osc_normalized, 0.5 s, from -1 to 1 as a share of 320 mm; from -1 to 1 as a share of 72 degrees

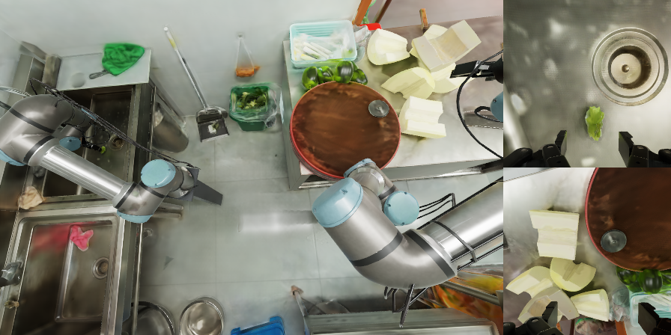R 375 -512 430, 50 -1 -87, 0 100 -1, 87. L 156 1114 -172, 0 -1 -100, -17 -99 1, 61. Camera -118 3 980, 24 11 -96, 16 -99 -7

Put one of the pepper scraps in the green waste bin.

[0.000, 0.000, 0.000, 0.000, 0.000, 0.000, -0.99, 0.009, -0.008, -0.060, 0.000, 0.001, 0.010, -0.33]
